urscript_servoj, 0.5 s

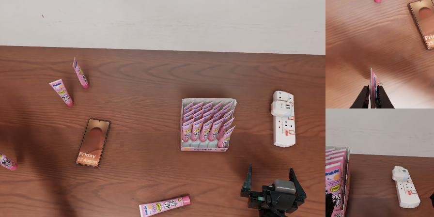R joints 4 1 1 -4 10 -7, 242 -267 196, 99 -12 -6, -11 -98 15, 96. L joints 57 98 82 -70 40 82, 262 475 192, 56 -28 -78, -43 -90 1, 6. Camera 75 -4 878, 44 2 -90, 4 -100 0
servoj([0.0726, 0.0170, 0.0257, -0.0703, 0.1816, -0.1276]) # right
rq_move(0) # right
servoj([1.0009, 1.7140, 1.4346, -1.2269, 0.6898, 1.4390]) # left
rq_move(239) # left

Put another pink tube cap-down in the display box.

servoj([0.9814, 1.6684, 1.4473, -1.2426, 0.6841, 1.4138]) # left
rq_move(255) # left
